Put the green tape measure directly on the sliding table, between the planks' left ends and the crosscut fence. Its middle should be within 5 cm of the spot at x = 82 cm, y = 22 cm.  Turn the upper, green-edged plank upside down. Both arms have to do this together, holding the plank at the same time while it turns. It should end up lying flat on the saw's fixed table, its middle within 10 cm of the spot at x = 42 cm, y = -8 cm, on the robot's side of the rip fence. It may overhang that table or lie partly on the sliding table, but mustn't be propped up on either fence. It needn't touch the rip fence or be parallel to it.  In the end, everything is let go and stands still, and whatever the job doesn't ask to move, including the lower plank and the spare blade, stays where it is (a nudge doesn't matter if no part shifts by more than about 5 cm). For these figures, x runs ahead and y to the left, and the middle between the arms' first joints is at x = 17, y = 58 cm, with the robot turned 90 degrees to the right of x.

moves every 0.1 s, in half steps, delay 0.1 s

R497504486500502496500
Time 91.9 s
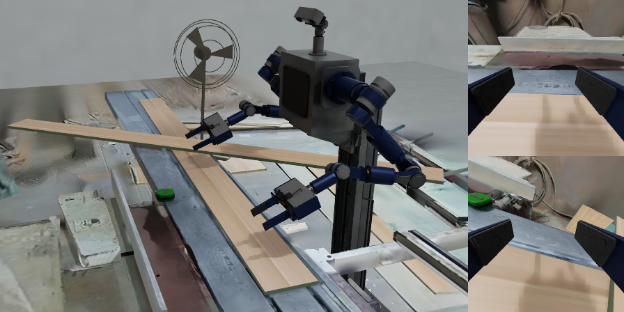C520 R447676786412540473459468586086e576655842 L515676596413540470467498594086e650657643

R494508471500504493500 L498496499
R489510449497506486500 L498496499
R483514431498508480500 L499496497
R476518408497512475500
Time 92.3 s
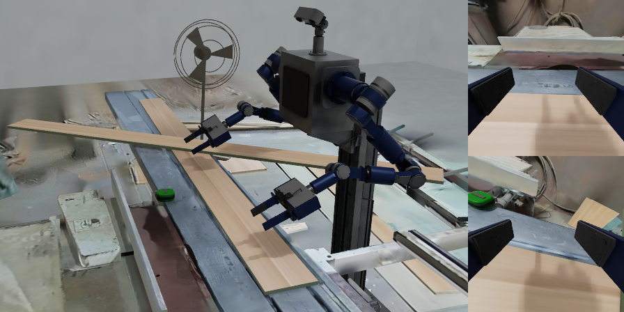C520 R445679778416548476460473587086e572661828 L515676596413540470467498594086e650657643

R473522390494514471500
R473522383494514471500
R474522384495514469500e441470308
R474522381496514467500e437450326
